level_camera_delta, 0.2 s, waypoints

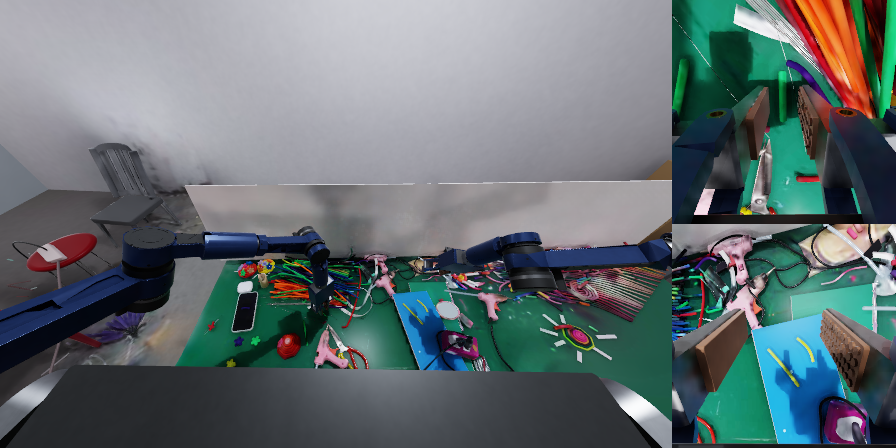R 333 604 430, -11 90 42, 98 16 -9, 52. L -42 790 383, 0 100 1, 74 -1 67, 21. Base. Camera 822, 1 67 74, 100 -1 0

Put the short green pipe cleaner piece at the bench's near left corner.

R500500500500500500501 L500502500500500500499 B500500500
